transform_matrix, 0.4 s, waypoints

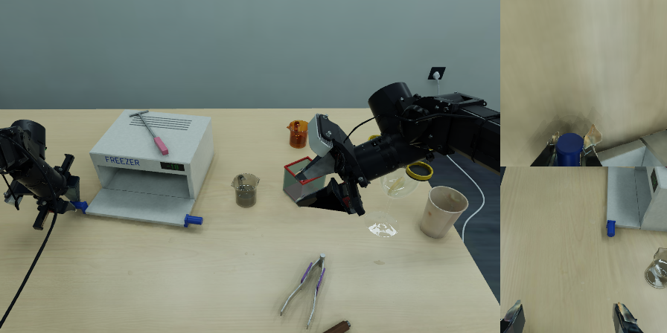R 381 -63 203, 5 83 -56, 100 -6 0, 61. L 517 429 24, 34 -5 -94, 93 -16 34, 17. Camera -34 30 605, 76 0 -65, -1 -100 0
right matrix: 0.040 0.998 0.052 0.381 0.554 -0.065 0.830 -0.063 0.832 -0.004 -0.555 0.203; gripper: 0.061
left matrix: 0.164 0.926 0.340 0.517 0.986 -0.156 -0.051 0.429 0.006 0.343 -0.939 0.024; gripper: 0.017

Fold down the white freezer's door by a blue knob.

right matrix: 0.039 0.998 0.052 0.381 0.553 -0.064 0.830 -0.063 0.832 -0.004 -0.555 0.203; gripper: 0.062
left matrix: 0.164 0.929 0.331 0.516 0.986 -0.157 -0.050 0.429 0.006 0.335 -0.942 0.022; gripper: 0.011
